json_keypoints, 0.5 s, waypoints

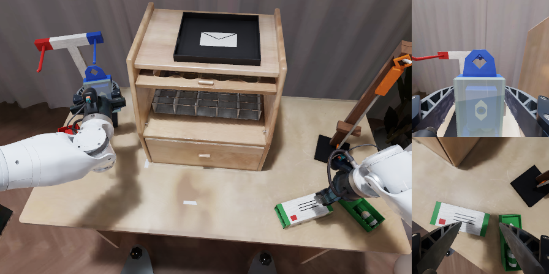R 396 -379 93, 23 14 -96, 54 -84 1, 76. L 636 310 249, 96 26 -11, 26 -96 -1, 78. Camera 83 -40 821, 56 3 -83, 5 -100 0
{"right": {"points": [367.9, -395.9, 208.8, 369.9, -338.4, 93.0, 421.8, -419.4, 93.6]}, "left": {"points": [521.0, 278.4, 262.0, 649.0, 262.6, 248.8, 623.2, 357.1, 249.7]}}

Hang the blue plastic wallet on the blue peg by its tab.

{"right": {"points": [363.7, -483.8, 194.7, 355.3, -432.2, 76.4, 409.6, -511.9, 77.2]}, "left": {"points": [533.0, 277.6, 262.4, 660.2, 269.7, 257.4, 636.2, 352.3, 257.4]}}
